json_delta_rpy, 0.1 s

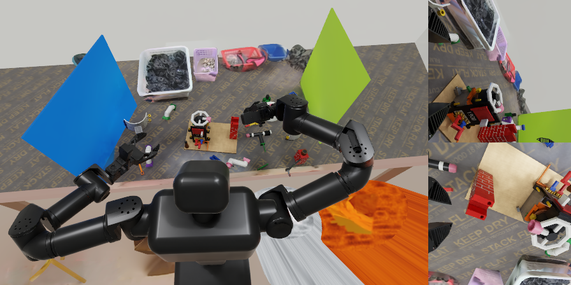R 512 -207 231, 46 36 -81, 78 26 56, 23. L 409 250 204, 78 -58 -23, -62 -75 -24, 77. Camera -167 -34 1178, 49 0 -87, -3 -100 -1

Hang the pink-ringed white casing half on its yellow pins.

{"right": {"position": {"x": -0.4, "y": -13.9, "z": 4.8}, "rotation": {"roll": -2.0, "pitch": 0.9, "yaw": 0.9}, "grip": 0.23}}
